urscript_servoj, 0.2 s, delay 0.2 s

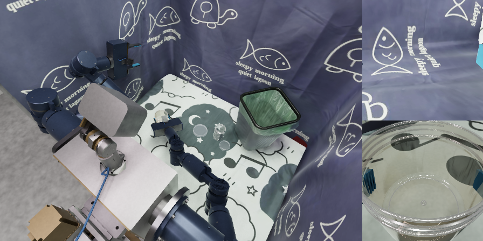R joints 142 -118 -16 40 -5 -18 -98, 419 249 65, 46 76 -45, 84 -55 -6, 79. L joints 15 121 60 130 -148 114 135, 457 397 418, 94 -1 -34, -34 -2 -94, 92. Camera -55 -262 1017, 46 35 -82, 61 -79 0
servoj([2.4841, -2.0665, -0.2806, 0.6916, -0.0944, -0.3147, -1.7082]) # right
rq_move(35) # right
servoj([0.2595, 2.1150, 1.0480, 2.2628, -2.5851, 1.9878, 2.3487]) # left
rq_move(0) # left

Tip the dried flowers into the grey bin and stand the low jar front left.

servoj([2.4805, -2.0719, -0.3364, 0.6712, -0.0795, -0.2930, -1.7516]) # right
rq_move(52) # right
rq_move(4) # left
